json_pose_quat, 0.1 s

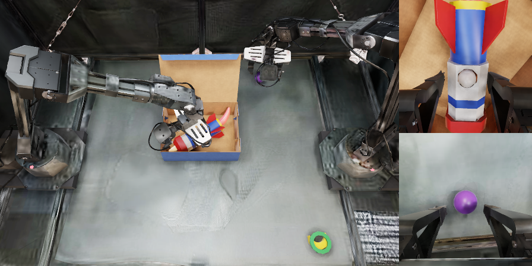R 328 -213 38, 2 1 -100, 10 99 1, 54. L 76 15 40, 3 -2 -100, -84 -54 -1, 55. Camera -295 -15 828, 43 2 -90, 1 -100 -2
{"right": {"position": [0.328, -0.213, 0.038], "rotation": [0.010, 0.052, 0.999, 0.005], "gripper": 0.054}, "left": {"position": [0.076, 0.015, 0.040], "rotation": [0.001, 0.878, -0.479, 0.015], "gripper": 0.055}}

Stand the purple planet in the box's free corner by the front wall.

{"right": {"position": [0.323, -0.213, 0.025], "rotation": [0.005, 0.051, 0.999, 0.001], "gripper": 0.055}, "left": {"position": [0.077, 0.012, 0.080], "rotation": [0.010, 0.877, -0.480, 0.021]}}
